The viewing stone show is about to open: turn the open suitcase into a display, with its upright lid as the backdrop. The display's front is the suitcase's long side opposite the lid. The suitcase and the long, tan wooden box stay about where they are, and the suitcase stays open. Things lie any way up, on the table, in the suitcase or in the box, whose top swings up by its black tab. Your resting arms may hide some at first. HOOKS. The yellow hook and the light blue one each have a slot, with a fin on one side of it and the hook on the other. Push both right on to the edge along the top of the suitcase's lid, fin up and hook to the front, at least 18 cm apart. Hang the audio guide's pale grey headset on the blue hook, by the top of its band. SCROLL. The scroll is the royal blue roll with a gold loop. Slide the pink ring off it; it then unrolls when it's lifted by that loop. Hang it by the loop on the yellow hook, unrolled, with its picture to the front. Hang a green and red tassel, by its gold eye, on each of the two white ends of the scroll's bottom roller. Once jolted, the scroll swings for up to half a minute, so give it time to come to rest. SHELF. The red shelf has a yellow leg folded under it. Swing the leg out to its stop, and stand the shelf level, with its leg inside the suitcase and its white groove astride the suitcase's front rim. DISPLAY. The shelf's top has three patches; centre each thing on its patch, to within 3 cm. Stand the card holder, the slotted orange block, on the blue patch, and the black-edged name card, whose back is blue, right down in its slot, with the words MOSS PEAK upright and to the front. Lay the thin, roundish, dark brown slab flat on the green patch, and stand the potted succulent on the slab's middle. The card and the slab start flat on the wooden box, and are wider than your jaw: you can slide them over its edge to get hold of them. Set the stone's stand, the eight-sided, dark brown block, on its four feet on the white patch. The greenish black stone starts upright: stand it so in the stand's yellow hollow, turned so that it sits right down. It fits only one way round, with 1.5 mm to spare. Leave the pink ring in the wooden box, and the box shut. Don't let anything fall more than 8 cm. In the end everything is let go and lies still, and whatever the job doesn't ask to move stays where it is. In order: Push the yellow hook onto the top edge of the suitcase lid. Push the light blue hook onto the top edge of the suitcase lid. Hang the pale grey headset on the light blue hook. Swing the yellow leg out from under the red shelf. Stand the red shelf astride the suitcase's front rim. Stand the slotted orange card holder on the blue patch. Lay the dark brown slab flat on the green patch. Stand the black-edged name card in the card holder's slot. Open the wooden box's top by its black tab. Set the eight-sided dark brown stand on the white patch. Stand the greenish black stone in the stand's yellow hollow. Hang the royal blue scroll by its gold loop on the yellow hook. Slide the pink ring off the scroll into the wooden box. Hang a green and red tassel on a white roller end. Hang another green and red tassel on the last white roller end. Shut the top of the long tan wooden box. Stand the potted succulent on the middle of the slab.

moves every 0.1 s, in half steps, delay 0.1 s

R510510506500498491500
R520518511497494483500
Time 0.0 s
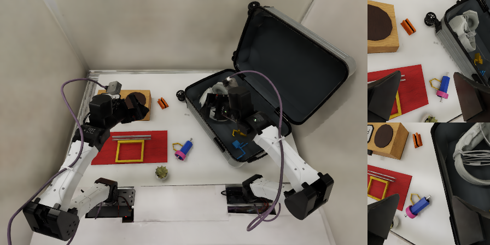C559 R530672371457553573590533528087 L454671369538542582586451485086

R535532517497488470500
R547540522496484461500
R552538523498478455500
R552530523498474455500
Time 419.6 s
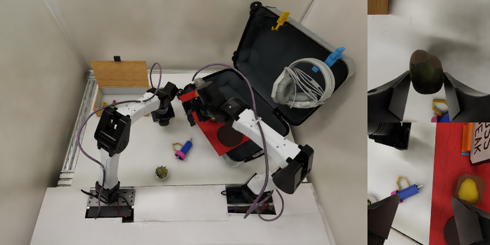C559 R516677368464572559585500552086 L475722388489593536595499532052

L499506498
L499506498
L499506498
L499506498
L499506498
L499506498
L499506498
L499506498
L499506498
L498510497
L498516497
L498522497
L497528495
L497532495
L496536493
L495540491
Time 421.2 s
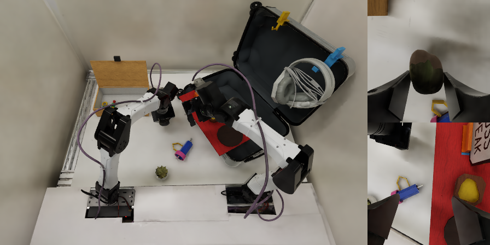C559 R516677368464572559585500552086 L475723388489592536595499532052

L496540493
L496540493
L496540493
L497538490
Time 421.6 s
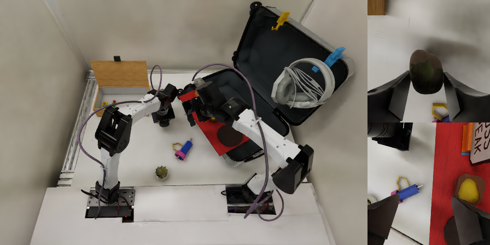C559 R516677368464572559585500552086 L475725388489593536595499532052

L495540491
L495540491
L496538493
L495540491
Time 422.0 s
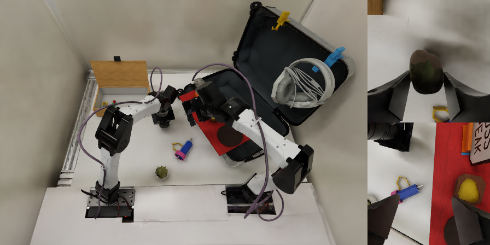C559 R516677368464572559585500552086 L475728388489593536595499532052

L495538491
L495538491
L500500500500500500490
hold
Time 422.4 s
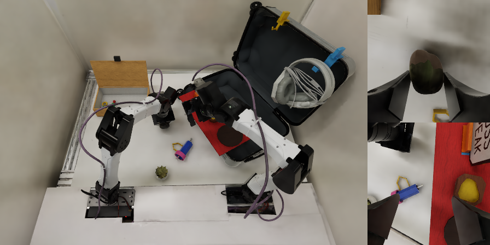C559 R516677368464572559585500552086 L475729388489592536595499531052

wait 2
L500502500500500500529
L500502500500500500529
L500502500500500500527
hold
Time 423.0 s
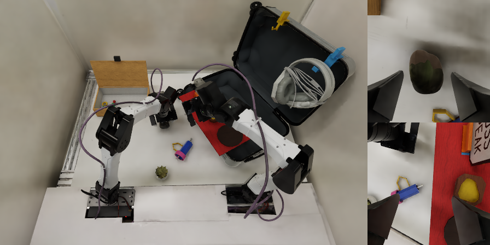C559 R516677368464572559585500552086 L475729388489592537595499531080

L499504498
L499504498
L499504498
L500488491
L503472485
L503444477
L505416472
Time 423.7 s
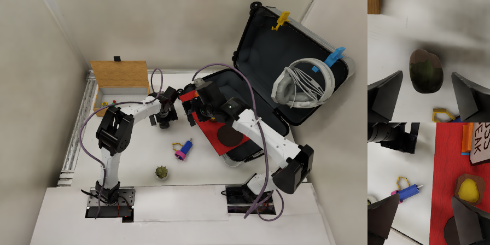C559 R516677368464572559585500552086 L475729386488593535595500531080

R478510506502496499500 L497388479
R458518510503494501500 L486374483502498496500
R451520511503494501500 L478394485
R435530519504492500500 L458416478494500497500
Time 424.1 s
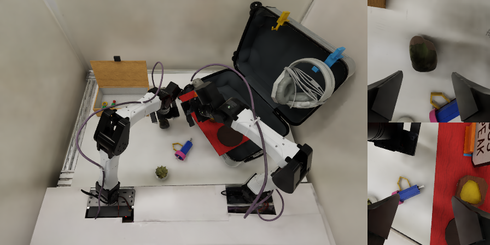C559 R513679368463572558584499554086 L477714386491592538595497530080

R426534524507492501500 L439434470488502495500
R415536528510492501500 L426438466485504494500
R411540530513494502500 L421432462487508489500
R414540530514498504500 L423432457487512485500
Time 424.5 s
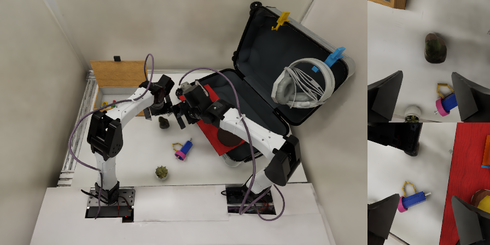C559 R502687370461573556581498559086 L468706384490593535595498532080

R415538532515500506500 L421440450486514483500
R422546533512502505500 L419454442484516484500
R428552531510504506500 L421464437484518484500
R432556529507506505500 L426466434487520485500
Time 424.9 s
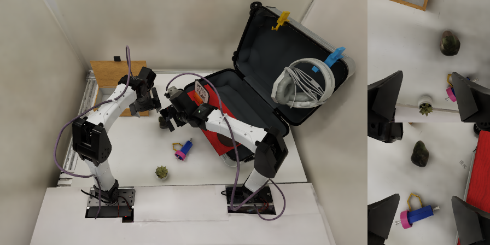C559 R491695373460572557579496561086 L455697380497594533595492531080

R441562529506508506500 L429462435493520483500
R447570528503510505500 L431460435497520483500
R453574527501512506500 L433460434497520483500
R465580527501516506500 L438462434501520486500
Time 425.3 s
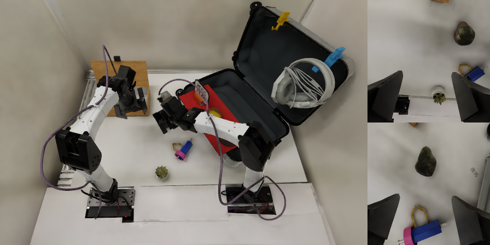C559 R484707376461572558581496559086 L442690374503594533595487527080

R473586525498518505500 L440466435504520486500
R480592525496518505500 L443470431507522487500
R489572518497514502500 L465480446503520489500
R499548510498510501500 L466478448507520492500
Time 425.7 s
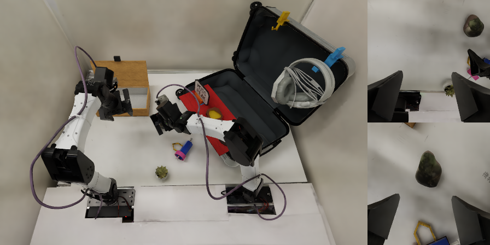C559 R480719379463573558584499554086 L431684367507592538596483523080

R503522505501508502500 L465480446510520494500
R503510505504508502500 L451476438513518495500
R506510503503506501500 L444468430518516499500
R510512501 L450464432523518503500
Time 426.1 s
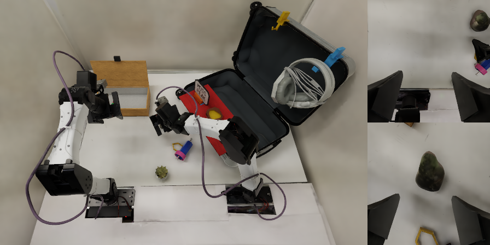C559 R479720380463572559585500553086 L422679360507589545597482519080

R509512500 L455472433522520506500
R505506502 L459478436522520511500
L465482442520520511500
L474486450519520512500
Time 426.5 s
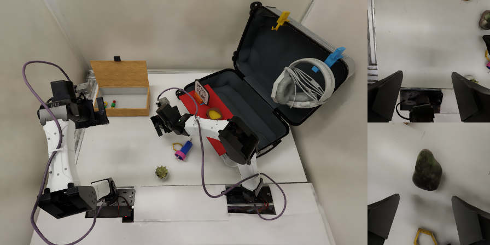C559 R480721380465572560586499551086 L412673350501583556598488516080

L485492465514520508500
L491498473511518507500
L497502479507516505500
L498504480507514505500
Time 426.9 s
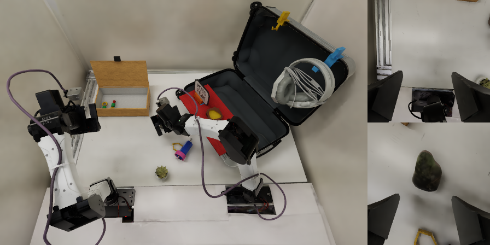C559 R480721380465572560586499551086 L407670345496579561599495512080

L500500484509514504500
L501502486508512502500
L503502489507512501500
L504502491505512502500
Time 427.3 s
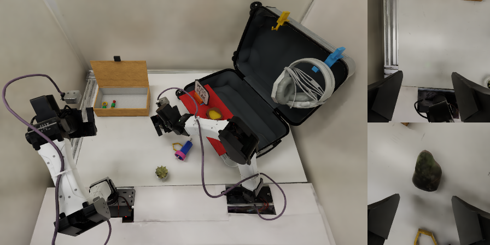C559 R480721380465572560586499551086 L405669342493576564599500511080

L504504491505512502500
L508506493504512500500
L510508497504510495500
L513510502503510494500
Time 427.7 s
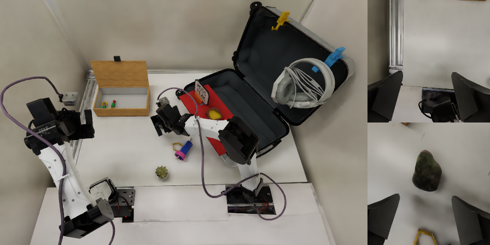C559 R480721380465572560586499551086 L404668340491575566599503510080

L514510504502510492500
L515510506501510493500
L515510506501510493500
L514508504501508493500
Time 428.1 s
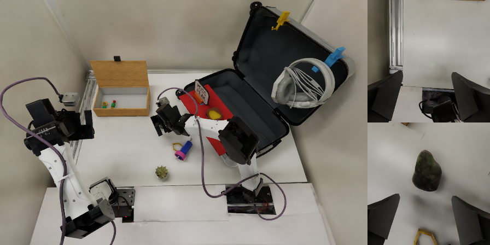C559 R480721380465572560586499551086 L404668341493575566600502509080

L509506504502506495500
L505502502
hold
hold
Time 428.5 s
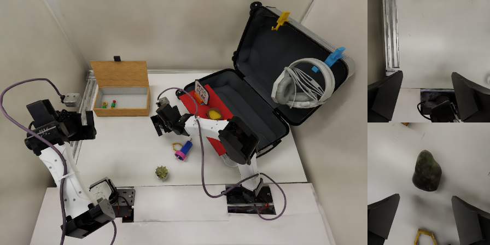C559 R480721380465572560586499551086 L406669341496575566600500506080

hold
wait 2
R496510505
R493516511
R486526520
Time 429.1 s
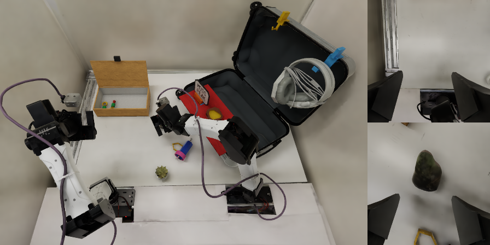C559 R480722380465572560586499551086 L406669341497574567600500505080

R482528524
R476518530
R472494532504498507500
R469480538508498509500
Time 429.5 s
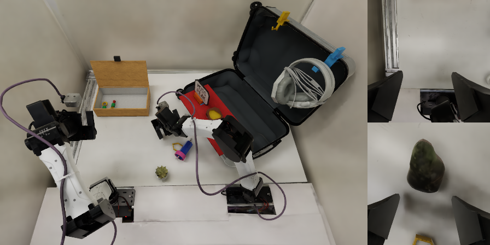C559 R480730379468576557586497552086 L406669341497574567600500505080

R469476538509500511500
R472482536508500509500
R476490534507498508500
R476492534507498508500
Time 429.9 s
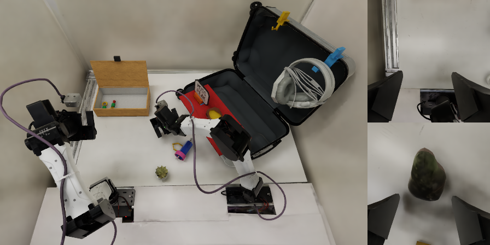C559 R479731381468575557586498551086 L406669341497574567600500505080

R476488534507498508500
R477482532507498508500
R476476527508498509500
R478474526508498509500
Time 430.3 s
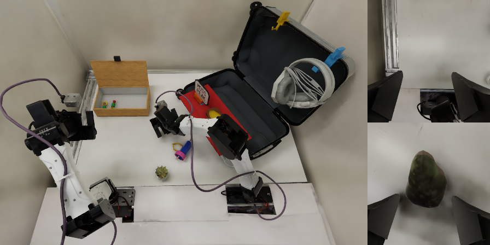C559 R478732383468575557586498552086 L406669341497574567600500505080

R480474525507500508500
R482474524507500508500
R484478521507500508500
R491488512
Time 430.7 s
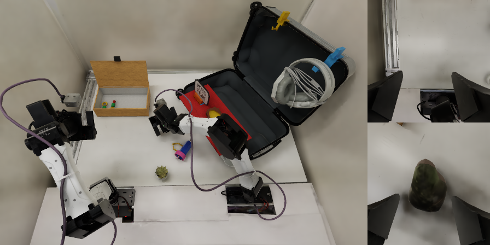C559 R476730385465573559586499551086 L406669341496574567600500506080

R496498505
hold
hold
R500500500499500498460
